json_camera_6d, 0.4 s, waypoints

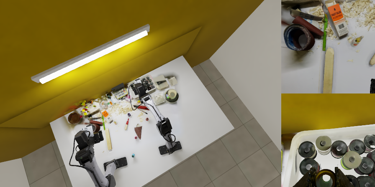R -29 -66 1238, -25 -45 86, 93 -35 9, 21. L -329 290 975, -8 -17 98, 96 -26 3, 94. Camera 1314, 0 -27 -96
{"right": {"position": [-0.029, -0.066, 1.238], "rotation": [-0.262, -0.821, -0.507, 0.932, -0.352, 0.088], "gripper": 0.021}, "left": {"position": [-0.329, 0.290, 0.975], "rotation": [-0.253, -0.949, -0.187, 0.964, -0.263, 0.031], "gripper": 0.094}}

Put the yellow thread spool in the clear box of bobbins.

{"right": {"position": [-0.033, -0.070, 1.269], "rotation": [-0.271, -0.821, -0.502, 0.928, -0.362, 0.092], "gripper": 0.010}, "left": {"position": [-0.329, 0.290, 0.975], "rotation": [-0.253, -0.949, -0.187, 0.964, -0.263, 0.031], "gripper": 0.094}}
